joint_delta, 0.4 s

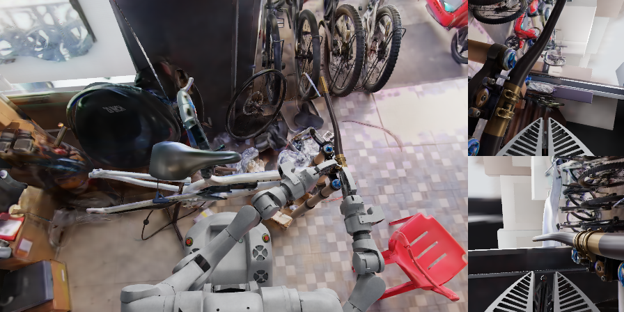R joints -117 2 49 -128 126 -38 -25, 462 -436 1293, 99 3 -13, -13 2 -99, 23. L joints 71 -12 48 -87 -102 6 25, 503 -402 1290, 51 -84 -17, 21 -7 98, 3. Camera 18 7 2434, 42 -2 -91, -3 -100 1

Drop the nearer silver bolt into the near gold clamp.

R506499495502494504498499 L486514517498479482496497
